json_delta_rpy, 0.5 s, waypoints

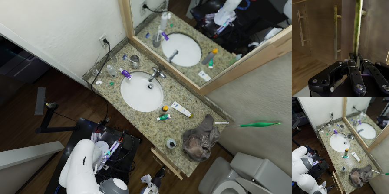R 555 47 -87, 31 75 -59, 22 55 81, 13. Camera 293 329 1001, -8 22 -97, 94 34 0

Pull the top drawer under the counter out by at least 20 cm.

{"arm": {"position": {"x": -31.6, "y": -76.0, "z": 0.2}, "rotation": {"roll": -10.4, "pitch": 4.5, "yaw": -0.4}, "grip": 0.00}}
